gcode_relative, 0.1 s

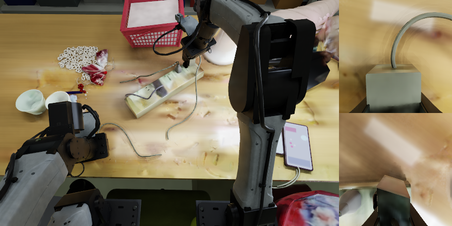R 509 -73 83, 29 20 -94, 59 -81 1, 22. L 182 219 23, 33 7 -94, 21 -98 0, 37. Camera 19 -5 559, 47 1 -88, 1 -100 0

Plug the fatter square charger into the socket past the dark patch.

T1 G91 G1 X-0.1 Y-0.3 Z2.7 A0.0 B0.0 C0.0 S0.0
T2 G91 G1 X0.0 Y0.0 Z0.0 A0.0 B0.0 C0.0 S0.0
